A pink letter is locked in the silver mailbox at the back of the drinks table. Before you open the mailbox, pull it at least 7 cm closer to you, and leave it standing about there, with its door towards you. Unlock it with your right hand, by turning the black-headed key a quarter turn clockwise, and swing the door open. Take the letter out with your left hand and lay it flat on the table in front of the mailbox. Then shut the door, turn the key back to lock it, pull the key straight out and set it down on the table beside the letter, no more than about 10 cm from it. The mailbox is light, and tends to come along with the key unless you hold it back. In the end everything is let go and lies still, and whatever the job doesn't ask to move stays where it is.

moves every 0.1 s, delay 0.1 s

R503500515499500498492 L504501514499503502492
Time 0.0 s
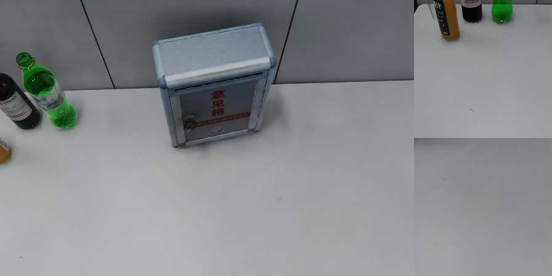C564 R566659247488550586599502512100 L414653244489549587599505510099

R506500529498499496492 L508501527499507503492
R509500541498499494495 L511501537498510504500
R506502545500497492490 L515503541499511505492
R503504547501497491491 L517504541499511505492
R500505546501496491495 L517506541500511506500
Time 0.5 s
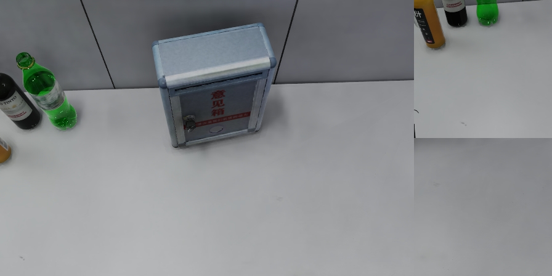C564 R568659259489553584599497515086 L418654255495551586599510500087

R495506545501495490491 L519507540500512505491
R492508545502493488491 L520509539500512505492
R489508544503492488495 L522510537500512504500
R486508544504491489491 L524511536500512505491
R484508543505489490491 L523512536501511506491
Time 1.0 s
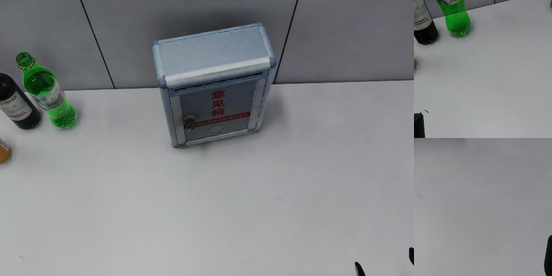C564 R565663277490555583596483523074 L425658270505553584597518483075

R482507543505489491495 L523512536501511506495
R481506543506488493491 L523513536502511505491
R481506543506487493492 L524513536502512505491
R481507543506487493495 L524512535502512505500
R483507543506486494492 L524511536503513505492
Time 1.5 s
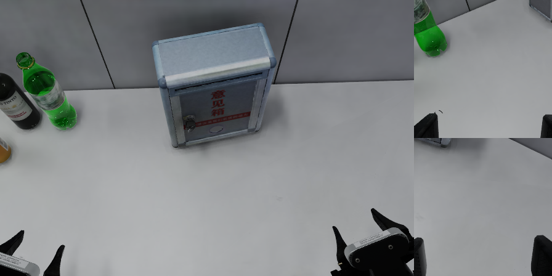C564 R558669293483554582589472537060 L432665284512555583592525469060

R484508543505486496492 L524508537504513505492
R484508542505486497495 L524507538505513504500
R484510542505486499492 L523508539505512504492
R486510543505487500492 L522508539506512503492
R488510543505487501500 L521508539506511503500
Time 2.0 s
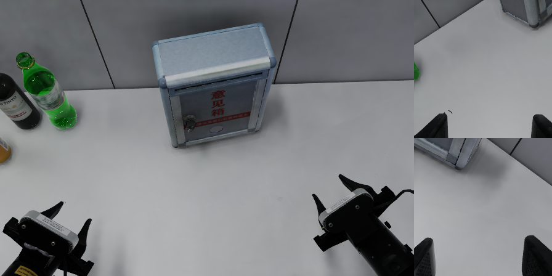C564 R551674310470551580578465552047 L441672297522556580583533454047

R490510543505487501492 L519508540506511502492
R492510544505487502493 L519508540506511502492
R493510543505487502500 L518509540506511502500
R495510543505487503492 L518510539507511501492
R496510543506487503492 L517510540508511501493
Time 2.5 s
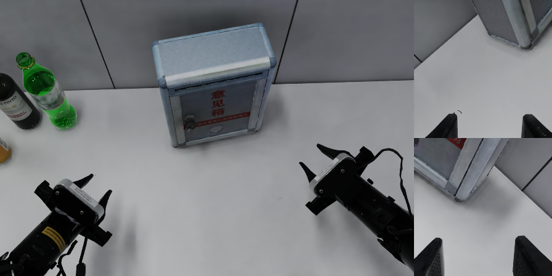C564 R547679326457547577569462562039 L448677311531553579574538445037

R497511542506487503495 L516510539508511501500
R498511542506487502492 L516511539509511501492
R499511541507487502492 L516511539509511500492
R500511541507487502500 L516512539509511500500
R499512540508486502492 L516513539510512500492
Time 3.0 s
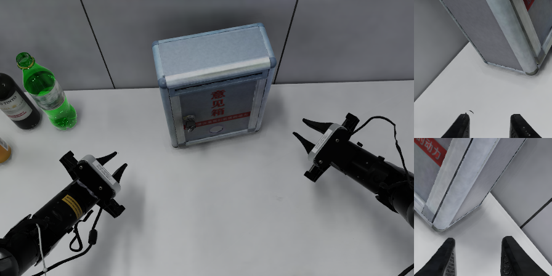C564 R545685345441539570556458571024 L455685327543547577563545437023

R499514539508486502493 L515514539511513500492
R499513534508487501500 L514514535510512500500
R498513529507487500492 L513514532510511499493
R498512524507488499493 L512513527510510499494
R498511520506489499500 L510511524509509499500
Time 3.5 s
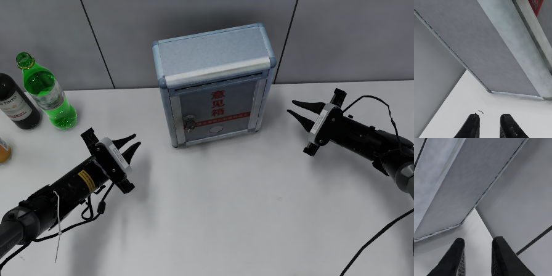C564 R543692360428531562543450575012 L460693342555538574553553434010

R499510515505491500500 L508508519508508499500
R501506510503495500500 L506504513506505499500
R502506507503495500500 L504503510505504499500
R502506507503496500500 L504503509504504499500
R502506506503495500500 L503503509504504499500
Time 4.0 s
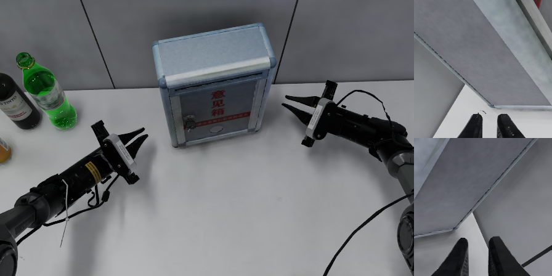C564 R541695366422528556534444576010 L463697347561532572547558434008

R502507505502496500500 L503503508504503498500
R502507505502496499500 L503502507504503498500
R502507506502496499500 L503502507504503499500
R502506505502496499500 L502502507504503499500
R503504503 L501500506503502499500
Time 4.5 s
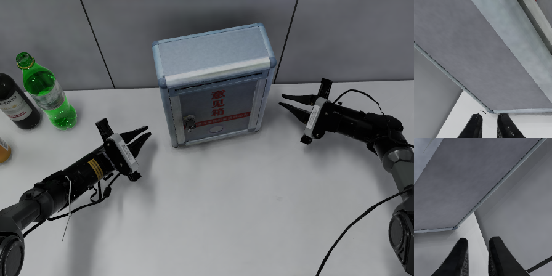C564 R540698368419527552528440575010 L464700350565530570544560434008

R504502501 L501499504
R505500501 L500497503
R505499501 L500497502
R505499501 L500497502
R505500500 L500497502
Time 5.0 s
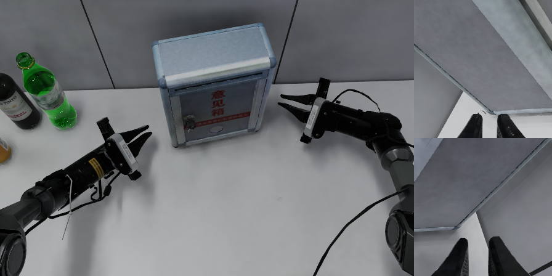C564 R539699369418527550526439575010 L464700350565529570543561434008

R505500500 L500497502
R504500500 L500497502
R503500500 L500498502
R503500500
R503500500
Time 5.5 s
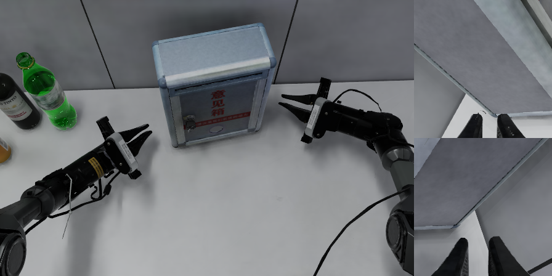C564 R540699369418527550526439575010 L465700351566528570544562434008

R503500500
R503500500
R502500500
hold
hold
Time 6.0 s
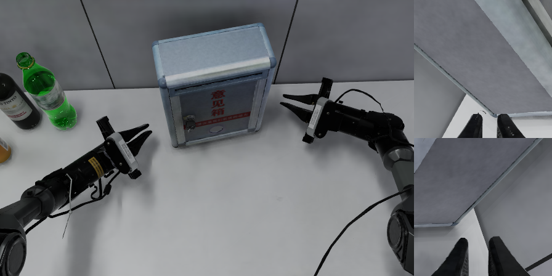C564 R541699369418527550527440575010 L465700351566527570544562435008

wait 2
R487503504 L508502507
R474505509 L516504515
R465506511 L522505519
R457506510 L528507518
R460500503 L529505514
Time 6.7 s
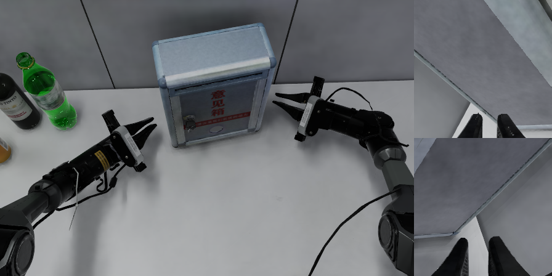C564 R535701371418527550526440576010 L468700356566526570544563436008

R466495498 L528503511
R471492494 L526499506
R469488490 L529495501
R468489479502499500500 L534493494
R466490467502498501500 L539491489500504499500
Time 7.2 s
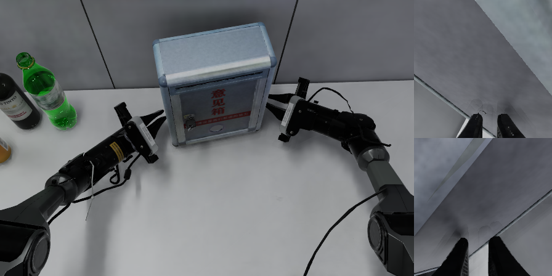C564 R529702371421529554530441575010 L472702361562529573546562436008

R464490458503496502500 L536491478501506499500
R461490453503494502500 L533491468501509499500
R458490451504493502500 L530491460502510499500
R457490450504493502500 L529491457502511498500
R456490450504493502500 L528490456503511498500
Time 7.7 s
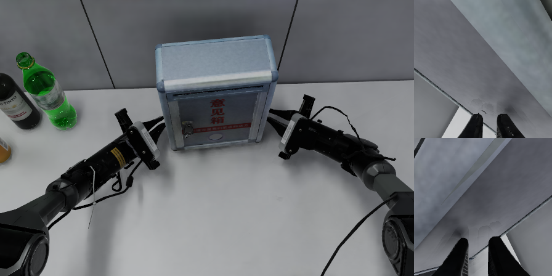C564 R530702360427530561536442573010 L472702356561531573546560435008

R455490450504492502500 L528489457504512498500
R455489449504492502500 L527488457504512498500
R455489448504491502500 L526488457504512498500
R456489450504491503500 L527488458504512498500
R457488454505490503500 L527488462504512498500
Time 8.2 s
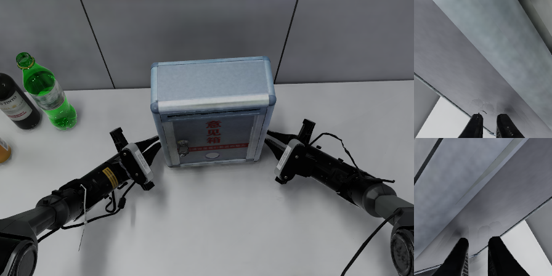C564 R529702347431532565540442571010 L471703344564532570544560433008

R458487459505490503500 L528487466504512497500
R459487468505489503500 L530486472504511497500
R460487471505489503500 L530487473504511497500
R461486472505489502500 L531487474505511498500
R461486471505489502500 L531487474505511498500
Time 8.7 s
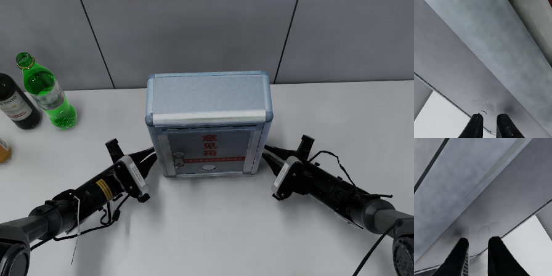C564 R527702339432532566541442570010 L469703338565532569543559432008

R461486472505489502500 L531487474504511498500
R461486472506489503500 L531487475504511497500
R461487472506489503500 L531487475504511497500
R461486473506489503500 L531487475504511497500
R462486476505489502500 L532487477504511498500
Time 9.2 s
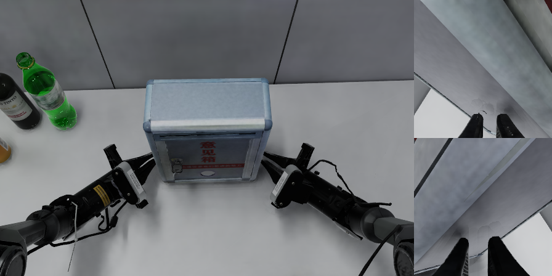C564 R527702335433532567542442570009 L469703335566531568542559432008

R462486479505488502500 L532487479504511498500
R462486481505488502500 L533487481504511498500
R462486481505488502500 L533487482504511498500
R462486481505488502500 L533487482504511498500
R463486481505488502500 L532487482504511498500
R462486482505488502500 L532487482504511498500
R462486482505488502500 L533487482504511498500
R477488483505488502500 L520488483504511498500
R492489484505488502500 L508489484504511498500
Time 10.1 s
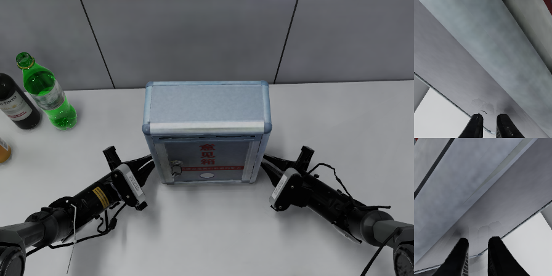C564 R527702334433532567542442569009 L469703334566531568542559431008

R491489485505488503500 L509489484504510497500
R505490483505491501500 L499490486502507497500
R519492483505495498500 L487493489500504497500
R518490472507497493500 L481492488496500495500
R514487464510500488500 L479491488494497494500
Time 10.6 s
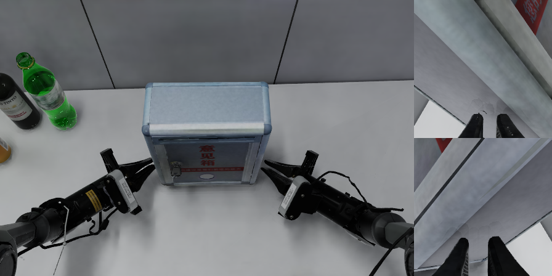C564 R529699328427528562536439570009 L468700331573527562537561430008

R505486463511501487500 L483490489493495494500
R496484464513502486500 L487488486491494493507
R488482464514503484500 L488486483488492491507
R488486474511503488500 L492489486491494493500
R482487479512504487500 L491488486490492493507
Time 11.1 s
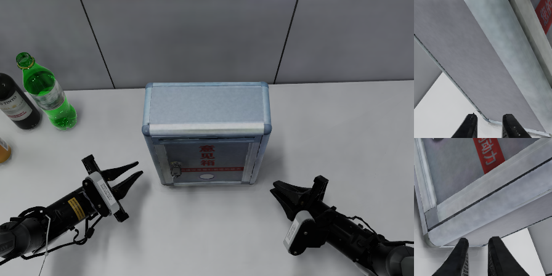C564 R530693314433531568525424559009 L461696326571528565547549427014

R475488482513506485500 L490487485489491492506
R467486481515507483507 L488486483486489490509
R465485482515507482507 L487487483485488490507
R477490488511506487500 L490492487488491493500
R477491488510506487506 L490492487488491494507
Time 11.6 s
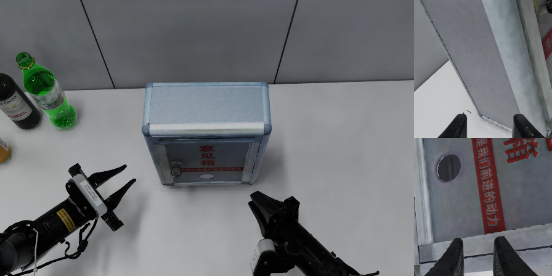C564 R518688307444529578512410542016 L458690321567529568561532427026

R474490486511506486506 L489491485488491493506
R478491488510505488500 L490494488490492494500
R479489490510505489506 L490494488490492494507
R479488492510505491506 L491495489490492495507
R478487492510505491500 L491495488490492495500
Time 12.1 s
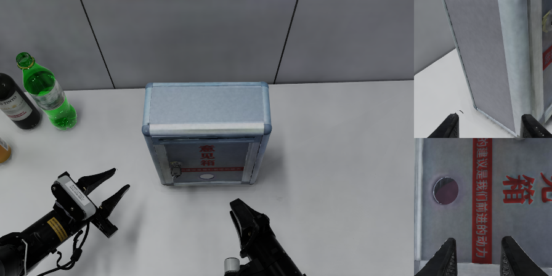C564 R510685303453527584500405530023 L456686317564531571569519430035

R481490493508504492500 L492496490492494496500
R485494496506503494500 L493497491493494496506
R486496498504502496500 L493498491493495497506
R487497498503502498500 L494499491493495498500
R488498498502502499500 L494499492494496498500
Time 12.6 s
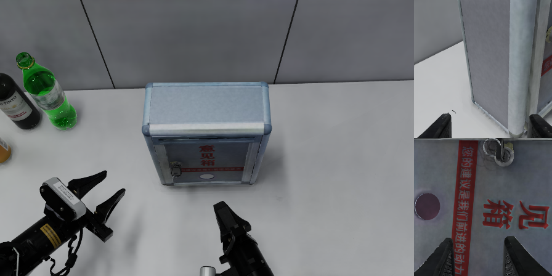C564 R502682301460522589492402521026 L453682314560533573575507434044

R489498498 L496500491494496498500
R489498498502501499500 L496500491494497498500
R489498498503501499500 L496500491494497499500
R491498498 L497501492496498499500
R494499499 L498503494497498500500
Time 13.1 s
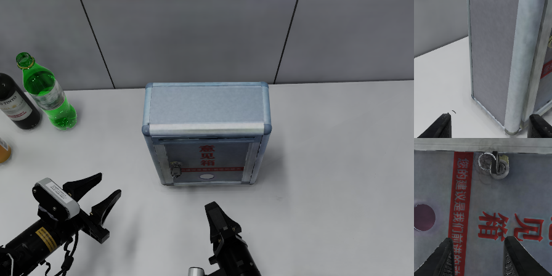C564 R499681301462520590493402519026 L452680312558535573578501438044

R497499499 L498504495
R497499499 L498503496
R497499498 L498503496
R497499498 L498503496
R497499498 L498503496
R497499498 L498502496
R497499498 L498502496
R497499499 L499502497
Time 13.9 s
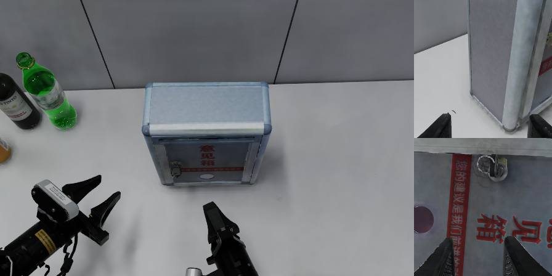C564 R498681300463520591492402518026 L452681311558535573578500438044

L499502498
L499502498
L498502498
L498502498
L499502498
L499502498
L499502498
L499502498
L499502498
L498502499
L499501499
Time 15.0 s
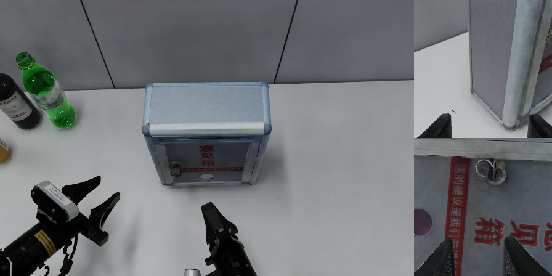C564 R497681300462519591492402517026 L451681311558536573579500438044

hold
hold
hold
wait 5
R492501509502502501500
R483501519504504502500
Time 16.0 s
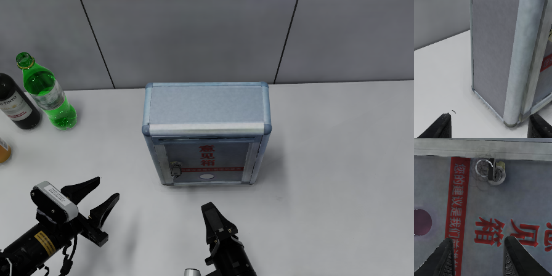C564 R497681301462519591492402517026 L451681311557537574579500439044

R476501526506505503500
R475500527506505503500
R484500518504503502500
R486499517504503502500
R487499517504503502500
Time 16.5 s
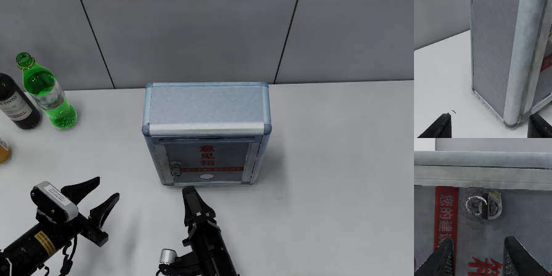C564 R488682309466512593496401512026 L451681311557537574579500439044

R487499518504503502500
R492499512503502501500
R496499512
R498499512
R499499514
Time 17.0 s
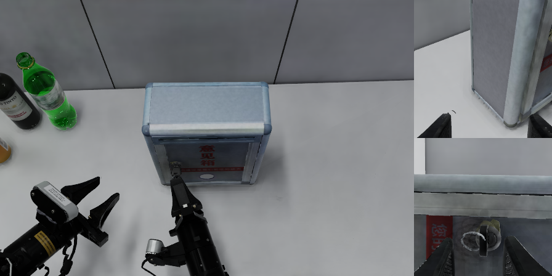C564 R483682313468509594498400508026 L451681311557537574579500439044

R499500512
R499501511
R498502510
R498501510
R498501510
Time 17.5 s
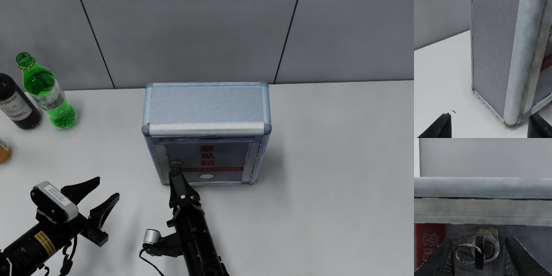C564 R482682318469507595499400507026 L451681311557537574579500439044

R499501507
R500501505
R501501503
R501501503
R500500503
R500500503
R501500502
R501500502
R501501502
R501501502
R501500502
R501500502
R501501502
R501501502
R501500502
R501500502
R501500502
R501501502
R501501502
R501500502
R501500502
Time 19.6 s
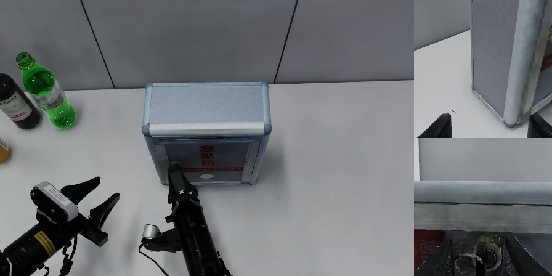C564 R481683320469508595498400508026 L451681311557537574579500439044

hold
hold
hold
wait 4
R500499500500500500495
R500499500500501500495
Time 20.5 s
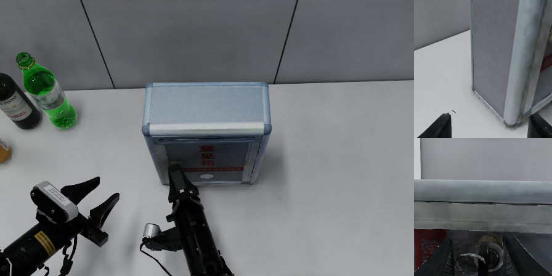C564 R481683320469508595498400508026 L451681311557537574579500439044

R500499500500501500494
R500499500501500500494
R500499500500500501494
R500500500500501501494
R500499500500501501494
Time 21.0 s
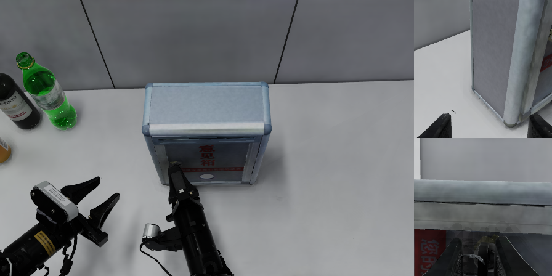C564 R481683320469508595497400508016 L451681311557537574579500439044

R500499500500501501495
R500500499500501501495
R501500499500500501495
R501501499500500501495
R501503499499500500495
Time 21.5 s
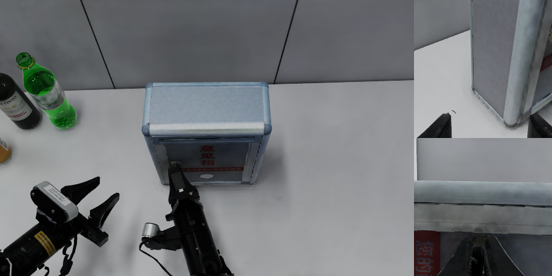C564 R481682320469507595498400507005 L451681311557537574579500439044

R501502499
R501503499
R501503499499500500507
R501502499498504508500
R501502499498507515500
R501502499496510521500
R503502499496512524500
R503502499495513525500
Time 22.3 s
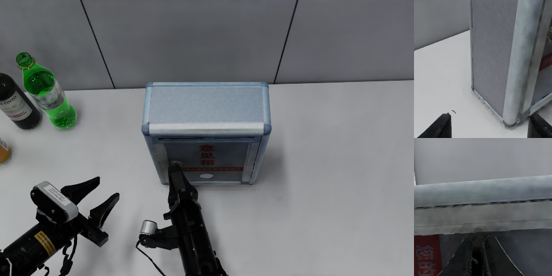C564 R481682321473505596510401508005 L451681311557537574579500439044

R503503499494513525500
R503503499494512525500
R503503499493512525500
R503504498494512525500
R503504498494511525500
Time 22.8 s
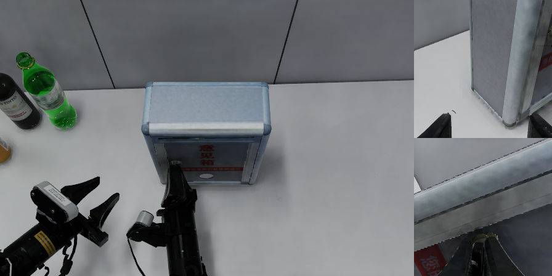C564 R481682321487506599542410511005 L451681311557537574579500439044

R503504498494510525500
R503504498494510525500
R503504498494509525500
R502505498494509525500
R502505498495508526500
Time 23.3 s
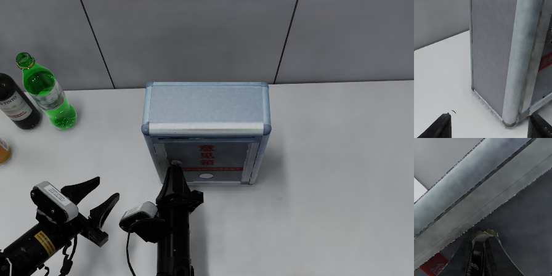C564 R482681321497510599569429509005 L451681311557537574579500439044

R501505498495507526500
R501505497496506526500
R500505497496505526500
R500505497495504526500
R499505497495504526500
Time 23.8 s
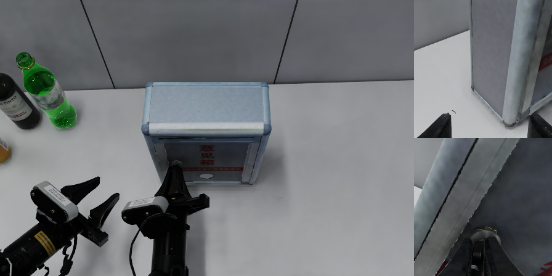C564 R482681321501514599590456505005 L451681311557537574579500439044

R499505497494503526500
R499506497494503526500
R498506497494503526500
R498506497494502526500
R499505494495498517500
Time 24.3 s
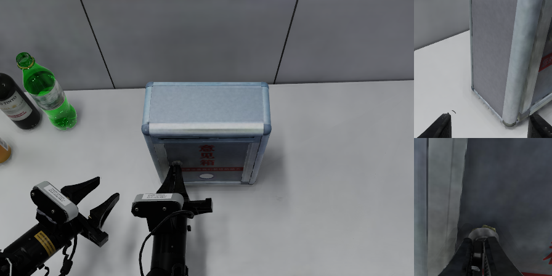C564 R482681321502518598599486501005 L451681311557537574579500439044

R499506490496494508500
R501506481495486501500
R503506475493480499500
R506506471492476498500
R507505471491476498500
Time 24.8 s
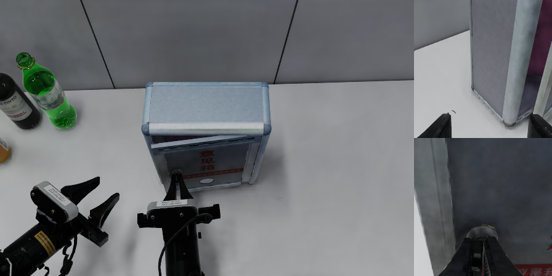C564 R483682315486525596599500515005 L451681311557537574579500439044

R510505471491475497500
R512505472492476497500
R515504473492476496500
R516504474493476496500
R519504475494475496500
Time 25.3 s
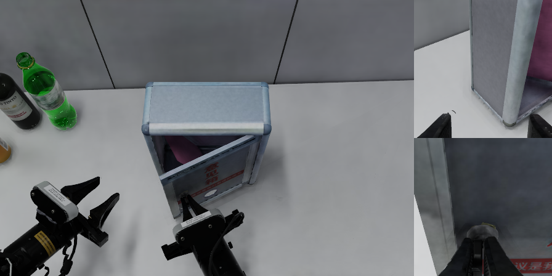C564 R488682304456536583588500547005 L451681311557537574579500439044

R521503475496475497500
R523503476498475499500
R523503477499475500500
R525502479499474500500 L512496494500498500500
R526502480499474500500 L524492489501496500500
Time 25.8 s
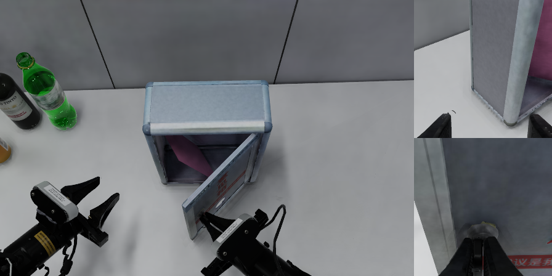C564 R496682297434540564570500572005 L451681311557537574579500439044

R527502482499474500500 L534489484501495500500
R527501482499474501500 L536489484501494500500
R517501486499482501500 L523493490501495500500
R515501489499484501500 L520494491501495500500
R515500492498485501500 L520494491501495500500
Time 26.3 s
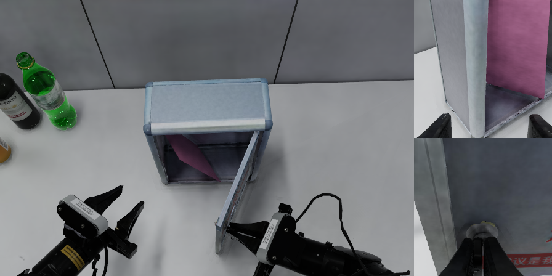C564 R508682291417540538541499591005 L464677305553535578583500444044

R515500493498484502500 L522493490500496500500
R510500494498489502500 L514495493
R508500495498490502500 L511497495500498500500
R507500496498491502500 L511496495501498500500
R507499496498491502500 L512496495
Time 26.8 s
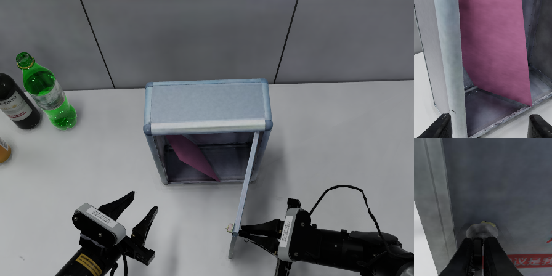C564 R513682290411540523525500597005 L470675302549535580585500448044

R505499496498493501500 L511496496501498500500
R504499497498493501500 L510496497
R504499497498494502500 L510495497
R504499497499494502500 L510494498
R504499497499494502500 L510493498501499499500
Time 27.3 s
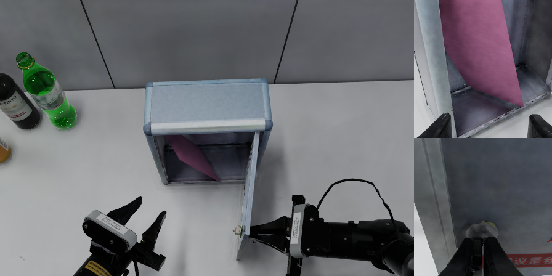C564 R517682290410540515517500599005 L474675300547535581586500450044

R501499497498495502500 L508493500
R500499497498497502500 L506494501
R498499497498499502500 L504494502
R497499497 L504494502
R497499497 L504494503
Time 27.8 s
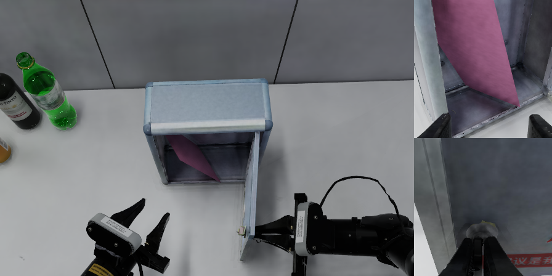C564 R518682289409540512513500599005 L475675299546535582587500451044

R497499497 L504494503
R497499497 L504494502
R497499497 L504494502
R497499498 L504494502
R498499498 L504494502
R498499498 L504494502
R498499498 L503496502
R498499498 L502498501
R498500498
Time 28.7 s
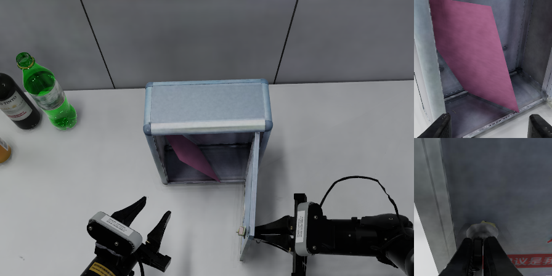C564 R518682289409540511513501599005 L475674299546534582587500451044

R498499498
hold
L506500507499493498500
L511500513498485495500
L512501518497478493500
L510503520496475493500
L508504520496474493500
